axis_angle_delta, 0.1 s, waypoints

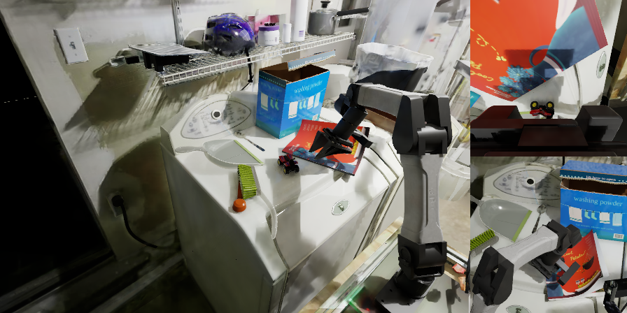R 402 -107 72, 21 37 -90, -91 41 -5, 39. Camera 4 538 547, 66 -50 -57, -60 -80 0

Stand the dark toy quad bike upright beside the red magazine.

position: -0.2 0.4 1.2; rotation: 0.01 -0.86 0.51 1.3; gripper: 3.9
